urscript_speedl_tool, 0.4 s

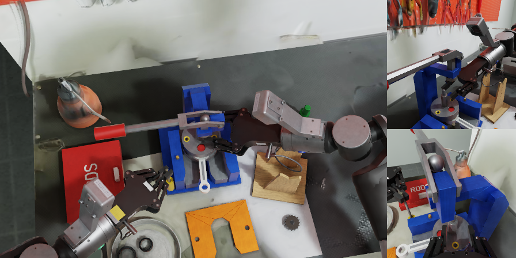R 40 792 306, -90 39 20, 22 0 98, 34. L -51 779 217, 70 24 67, 69 0 -72, 4. Camera 918, 0 93 36, 100 0 0

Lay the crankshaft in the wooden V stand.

speedl(in_tool([0.000, 0.000, 0.000, 0.00, 0.00, 0.00]), a=5) # right
rq_move(130) # right
speedl(in_tool([-0.029, -0.002, 0.006, 0.00, 0.00, 0.00]), a=5) # left
rq_move(255) # left
